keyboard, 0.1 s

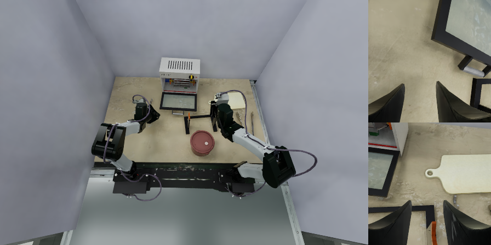R 204 778 528, -4 28 96, 100 -6 6, 38. L -167 918 536, 24 61 75, 82 -54 18, 39. Camera 979, 2 88 47, 100 -2 0

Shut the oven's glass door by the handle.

R> a13 r1 w6 i2 e1 x1 L> d5 s1 k1 q1 l2 x1
